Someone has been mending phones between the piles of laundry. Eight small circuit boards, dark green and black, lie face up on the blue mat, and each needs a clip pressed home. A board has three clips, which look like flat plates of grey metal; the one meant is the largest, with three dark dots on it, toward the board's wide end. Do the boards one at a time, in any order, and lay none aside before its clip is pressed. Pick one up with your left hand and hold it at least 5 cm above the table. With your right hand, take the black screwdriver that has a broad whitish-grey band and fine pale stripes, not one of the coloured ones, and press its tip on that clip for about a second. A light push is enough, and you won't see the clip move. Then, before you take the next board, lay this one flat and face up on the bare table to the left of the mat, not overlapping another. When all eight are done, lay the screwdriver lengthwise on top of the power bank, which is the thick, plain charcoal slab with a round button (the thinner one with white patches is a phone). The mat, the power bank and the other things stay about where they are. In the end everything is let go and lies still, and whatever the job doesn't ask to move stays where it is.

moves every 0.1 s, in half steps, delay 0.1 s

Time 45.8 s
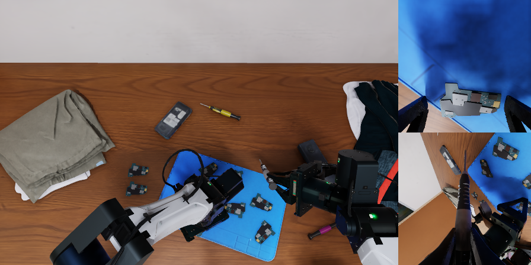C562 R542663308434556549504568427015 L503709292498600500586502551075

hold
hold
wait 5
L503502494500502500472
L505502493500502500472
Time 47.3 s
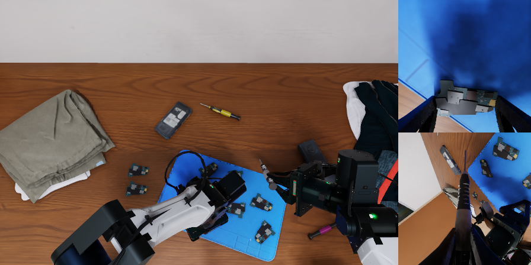C562 R542663308434556549504568427015 L504709291498600500587502549058

R472502487500488500490 L490436533
R446506471500476502490 L497416567507500493490
R435510465500472500490 L502412584512502490490
R433512457498470500490 L492422596514502490490
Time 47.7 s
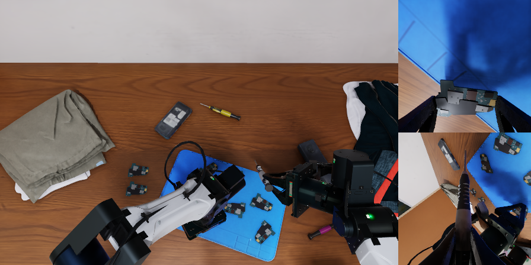C562 R538662307431556546508569428015 L502703291494600494587508548058

R434514451496470499490 L483434601514502492490
R440516452494472499490 L477444599511502494490
R446514451494472499490 L473458601509504498490
R450514452494474499490 L470472602508506500490
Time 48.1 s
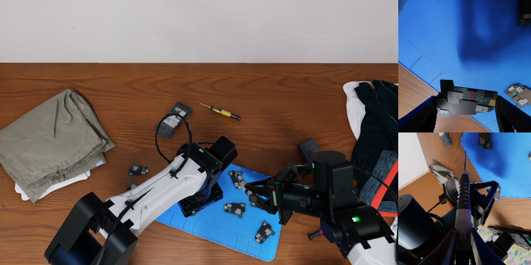C562 R527662300424555534520570431015 L500695303498600496588503548058

R452512452496474499490 L469478600508504500490
R451510446496472499490 L476480573508504500490
R448510439496470499490 L483482548506502501490
R451510438496470499490 L486482530506500501490
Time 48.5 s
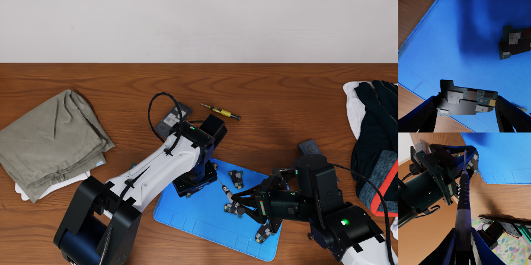C562 R520662294420556523529569434015 L497694313499600496589503545058

R455510438496472499490 L488484530508498502490
R457504478498480500490 L488484528508496502490
R459498513496490499490 L488484528508496502490
R469496523 L487486524506496501490
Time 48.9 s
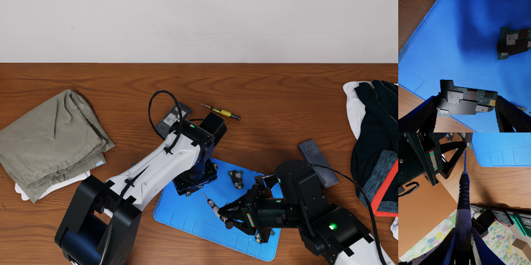C562 R513663288418556511538568438015 L497693314499600497590502544058

R469492525 L489492516
R471496523 L492496509
R471502523 L497498506
R477502514
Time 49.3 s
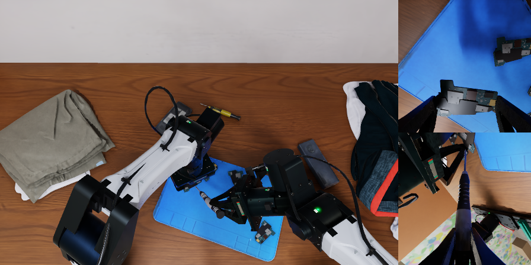C562 R508664293418556510539568438015 L496692317499600499589502545058

R482500511
R484500511
R483502513
R484504511
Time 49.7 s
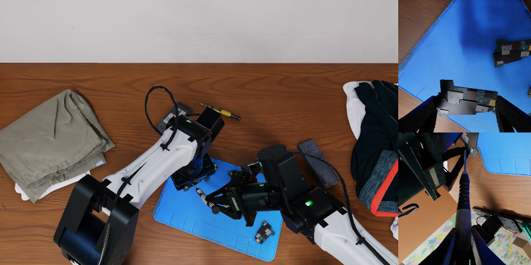C562 R506665296418556510538568437015 L496692317498600499589502545058

R486504512
R486504512
R486500508
R489496504
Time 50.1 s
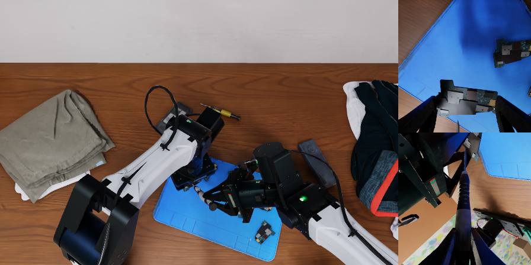C562 R505667297418556509539567437015 L496692317498600499589502545058

R492494500
R492494500
R492494500
R492496500
R494496501
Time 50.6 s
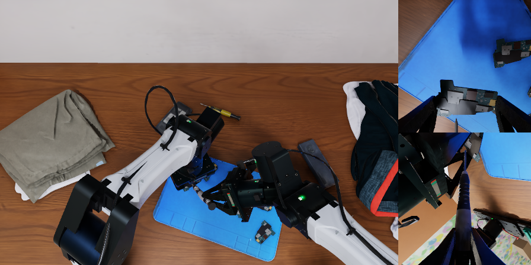C562 R504667297418556509539568437015 L496692317498600499589502545058

hold
hold
hold
hold
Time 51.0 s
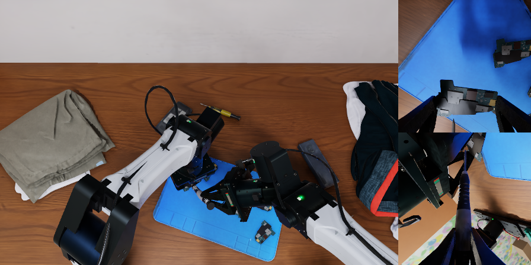C562 R504666298418556510539568438015 L496692317498600499589502545058

hold
R497512504
R495524507
R498532502
R503536493
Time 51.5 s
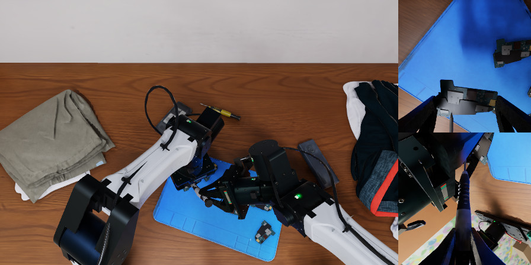C562 R502667300417555511538570440015 L496692317498600499589502545058

R509540483494500497490
R512544480493500495490
R512538482493500495490
R509528485494500497490
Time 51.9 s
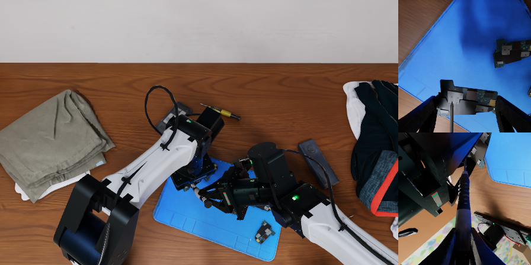C562 R503669299417555511538570439015 L496692317498600499589502545058

R509524487
R509524485494500497490
R509524485494500497490
R509522487494500497490
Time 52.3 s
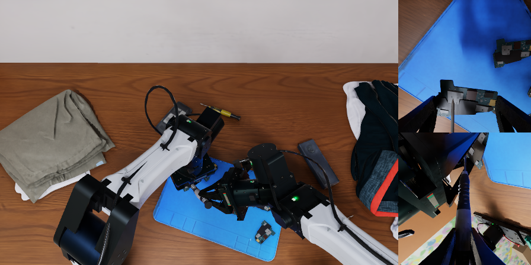C562 R503670299417555511538570439015 L496692317498600499589502545058

R506516489
R506512491
R506510491
R503510493
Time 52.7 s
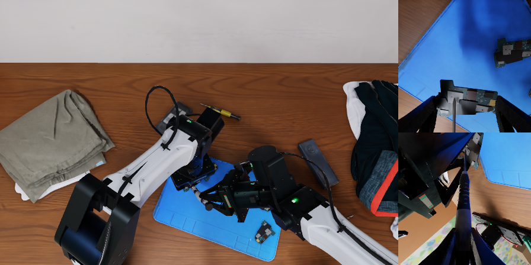C562 R503671298417555511538570439015 L496692317498600498589502545058

R503508494
R503508496 L498496502
R503482493
R506456489
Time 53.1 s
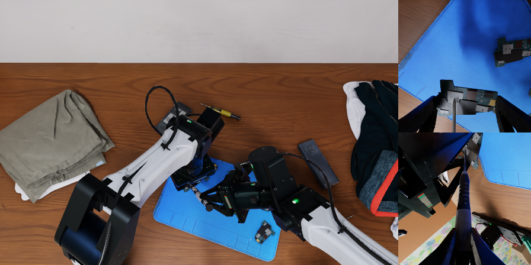C562 R503671298417555511538570439015 L496692317499600498589502545058

R520452469
R530452459 L498496502
R522460472507500505490
R520464479511500506490 L471498490502506500490
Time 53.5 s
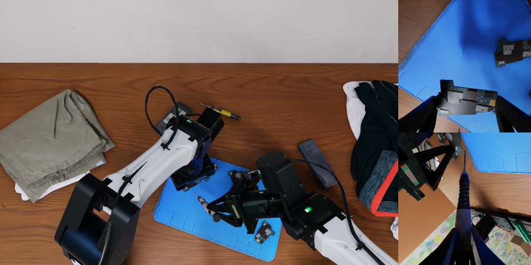C562 R508668290419558508541565435015 L496692317498600498589502545058

R521470475509498506490 L445500479502514498490
R529470467509498506490 L419504466500520500490
R518466483511498506490 L440508472498520502490
R506468499513498507490 L442516471498524502490
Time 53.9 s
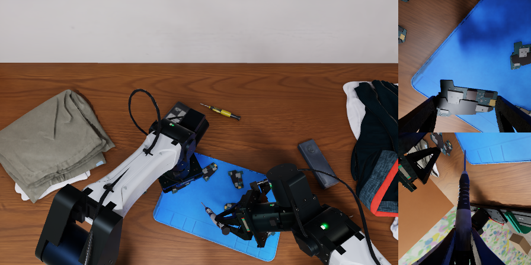C562 R512667284420559507541564435015 L487691315499600500591501542058

R500474508511498506490 L437524466496526501490
R498476508511498506490 L424524459496526501490
R498476508509498506490 L424526461496530501490
R498476510509498506490 L424530459496532501490
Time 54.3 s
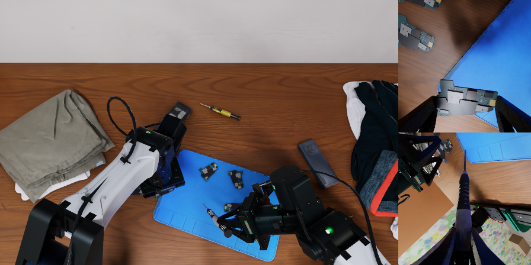C562 R513666283419559508541565436015 L476693312499600500594501534058

R498476510509498506490 L432532463496532501490
R497478507507498505490 L434538463496536501490
R497480506507500505490 L438542464496536499490
R497482506505500505490 L444542463496534501490
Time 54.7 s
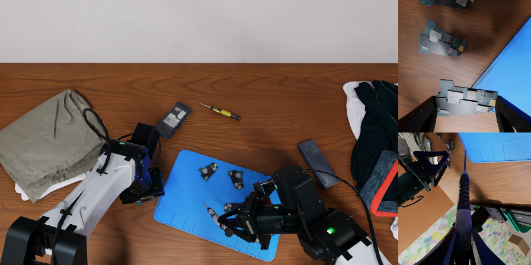C562 R513666283419558508541566437015 L465697308499600501598501522058

R497486507 L459542468496534501490
R497490506 L473542472496534499490
R497496504 L480542476494530499490
L484538475494526499490
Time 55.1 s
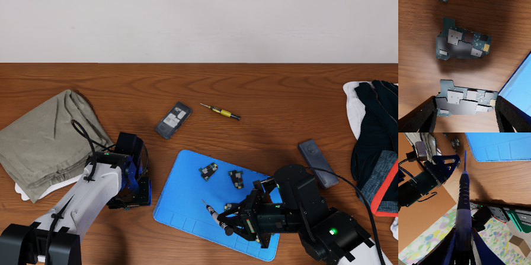C562 R513663284418556509540569439015 L458702306499600502600501508058

L492528478494518499490
L496528477492512498490
L501530482492506498490
L502534480492504498490
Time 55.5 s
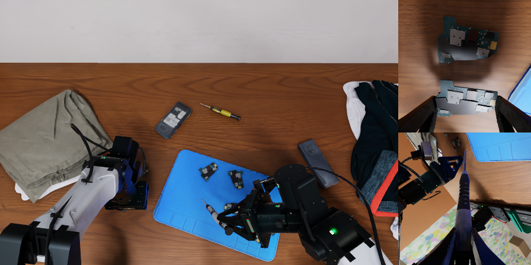C562 R513663284417556509539569439015 L456704305499600503600501500058

L502538478490502500490
L501540474490502500490
L501536476490502500490
L501530474490502500490
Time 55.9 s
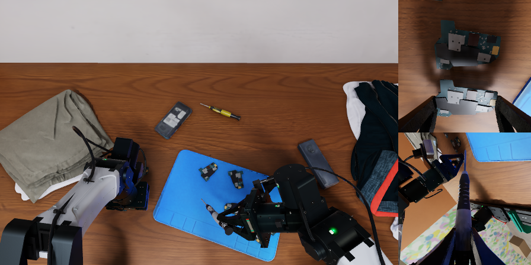C562 R513663284418556509539569439015 L456706306499600503600501499058

L503524476490502498490
L503524476490502498490
L502522478490502498490
L502522478490500498490
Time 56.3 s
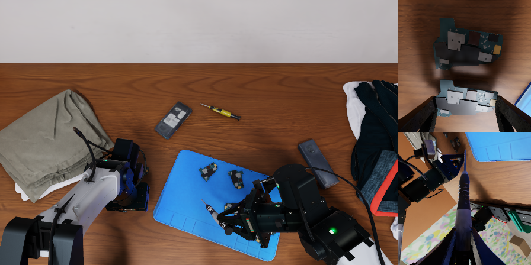C562 R513663284418556509539568439015 L456707305499600503600501499058

L504518480492500498490
L504510489
L505504495
L504502499
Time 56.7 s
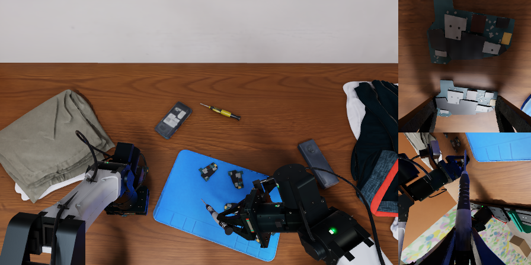C562 R513663284418556509539568439015 L456710303499600499600501499058

hold
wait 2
L502498500500500500519
L502498500500500500519
L502468500500500500512
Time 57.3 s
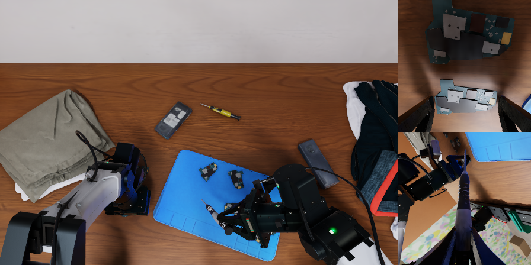C562 R513663284418556509539568439015 L456710303499600499600501499069

L504440503
L539414532506486499500
L576400572516472499500
L601400578516458499500
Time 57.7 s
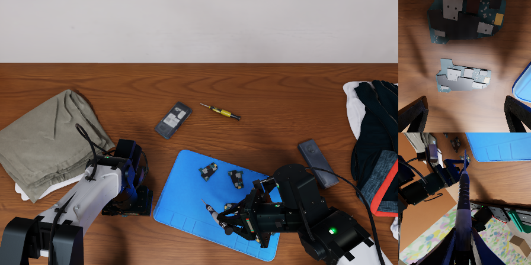C562 R513663284418556509539568439015 L458703302498600494600502500075

L603410569510448500500
L595438559506448499500
L587458555506450499500
L582470550504454499500
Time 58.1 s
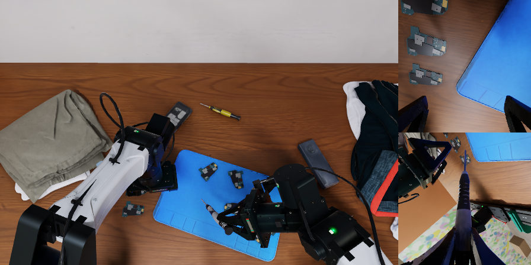C562 R513663284418556509539568439015 L474691312498600498598502518075

L580484548504458499500
L580496548504460499500
L581506544502462500500
L557502531502470500500
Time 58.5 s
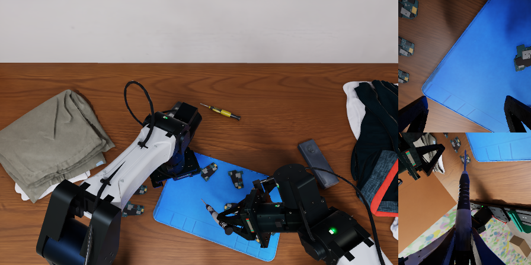C562 R513663284418556509539568439015 L487691319498600498593502536075

L557506531504470499500
L562508536504470499500
L575516543504468499500
L557512531504474501500
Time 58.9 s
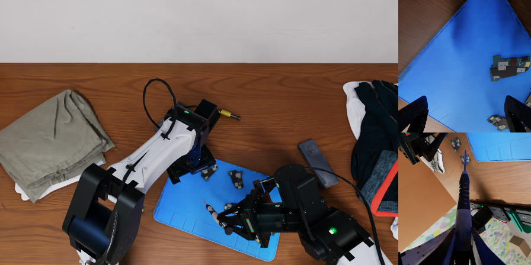C562 R513663284418556509539568439015 L498695324498600497587503550075

L554516529504472501500
L555518533504472499500
L558524536504474499500
L553524531504476499500
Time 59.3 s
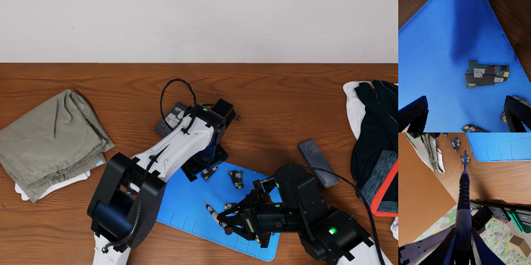C562 R513663284418556509539568439015 L505701327497600496580504560075

L538510524504482499500
L525508517506488499500
L516510513506494499500
L512516510
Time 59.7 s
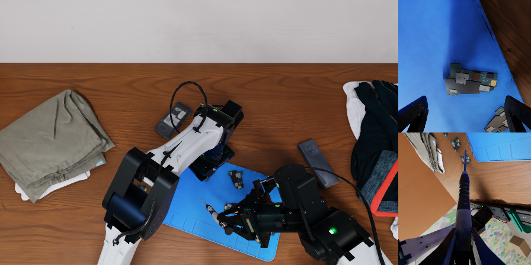C562 R513663284418556509539568439015 L509704329498600497575504566075

L507520503
L502522498
L501524496
L499526496
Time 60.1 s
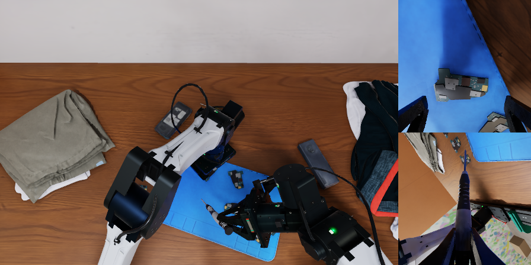C562 R513663284418556509539568439015 L510706331499600499575501566075

L499526496
L499520494
L499514494
L499510496
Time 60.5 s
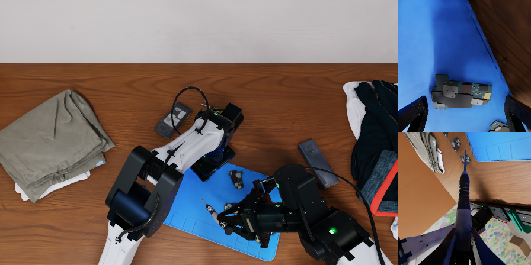C562 R513663284418556509539568439015 L510708331499600499575502566075

L501508496
L501508496
L501508496
L498506498
hold
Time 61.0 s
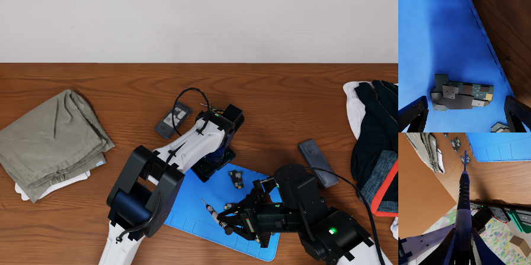C562 R513663284418556509539568439015 L510709330499600498575502566075

hold
hold
hold
hold
hold
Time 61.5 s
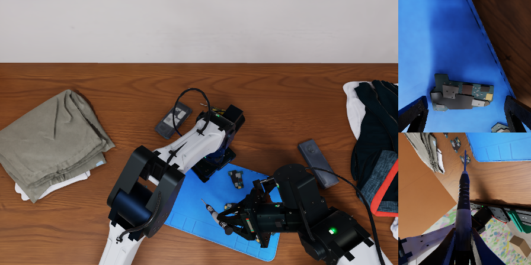C562 R513663284418556509539568439015 L510709330498600499575502566075

L496502501500500500472
L491502502500500500472
L490502500498500500487
L492502498498500502491
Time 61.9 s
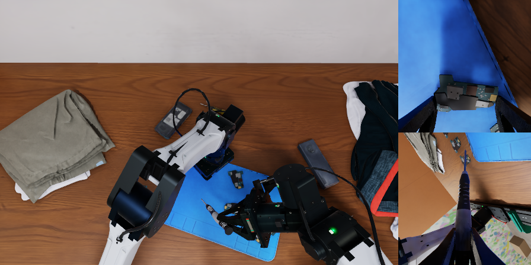C562 R513663284418556509539568439015 L510709331498600499575502566058

L494502497498500502491
L494500499498500500491
L490478498
L487456493
L475434481500510500490
L468414476503518496490
L466396477507526493490
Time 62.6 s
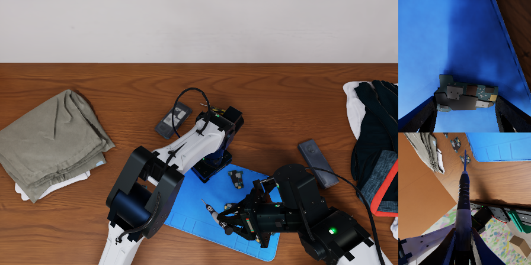C562 R513663284418556509539568439015 L507708327495600494576508565058

L477406492510522490490
R491496515 L467426483510524490490
R481492527 L453446467507526493490
R475486536 L445450459507528493490
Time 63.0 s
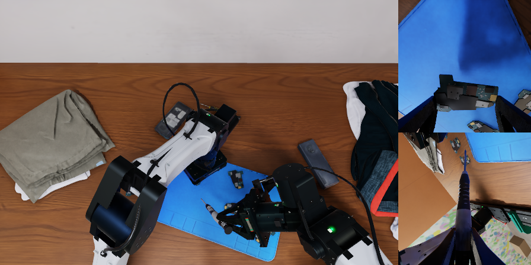C562 R512664285418556509540567438015 L502698321495600495583507556058

R478476532 L460450476510524492490
R475480534 L481456494510516492490
R474488532 L493466507510510492490
R472492531 L498472510507506493490
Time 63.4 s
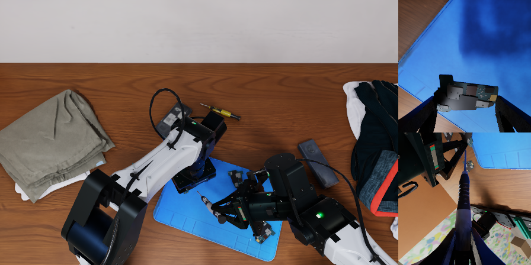C562 R509665291418557509539567438015 L496695315495600495588507547058

R477490524 L498472512510502492490
R480488521 L500470512510502492490
R482488517 L500470512510500492490
R484490517 L500472510507500493490
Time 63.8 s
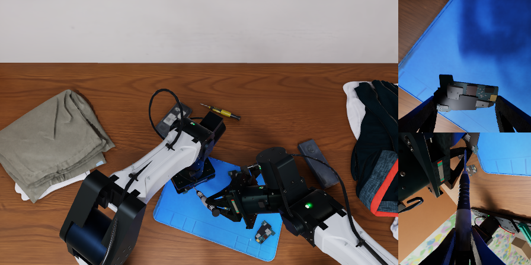C562 R506666294418557509540567437015 L495695316496600496589506546058

R484492517 L503484507505500495490
R484490517 L503492505
R484490517 L504496503
R487486514 L504496501
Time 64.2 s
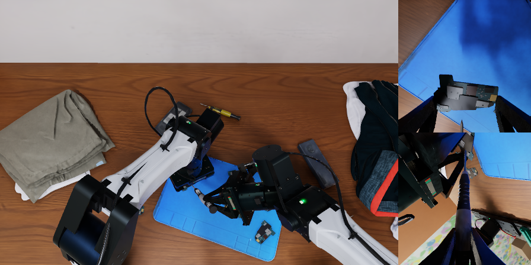C562 R505668296418557509540567437015 L495692317497600499589503546058

R488484510 L504496501
R491482506 L504498501
R491482506
R491482506
R491482506
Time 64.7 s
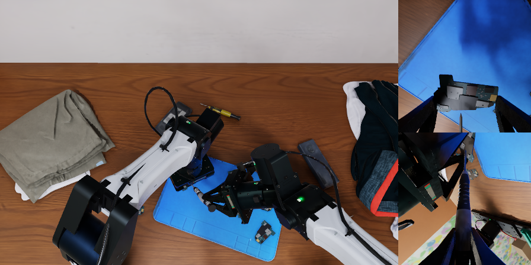C562 R505668297418557509540567437015 L495692317498600499589502546058

R493486505
R496492501
hold
hold
